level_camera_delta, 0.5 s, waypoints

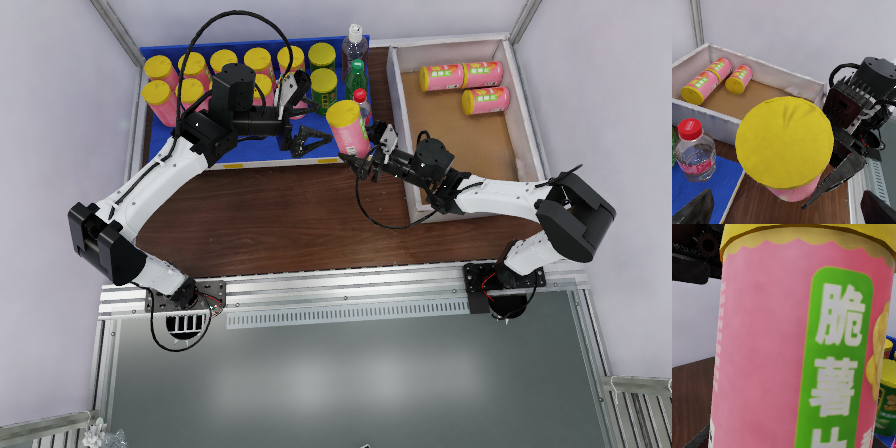R 21 784 453, -89 0 45, 45 0 89, 70. L -41 706 456, 92 34 18, 27 -24 -93, 92. Camera 1031, -1 95 32, 100 1 0

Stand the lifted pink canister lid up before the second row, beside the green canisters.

R500501500500500500489 L520498506492503503501
